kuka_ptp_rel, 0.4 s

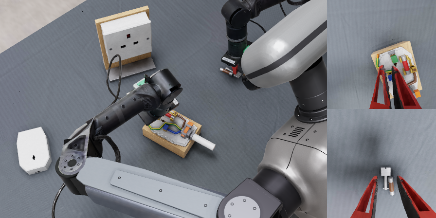R joints 22 140 -71 -9 -89 -119, 369 -236 38, -21 -3 -98, -17 99 1, 31. L joints -27 153 -57 29 90 -89, 392 104 104, 22 -5 -97, -12 -99 3, 12. Camera -28 461 1132, 36 -33 -87, -68 -73 0

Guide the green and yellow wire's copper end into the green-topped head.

R: GRIP(29.7)
L: PTP_REL {A1 0.66, A2 -1.70, A3 1.03, A4 2.37, A5 0.20, A6 3.86}
L: GRIP(11.7)
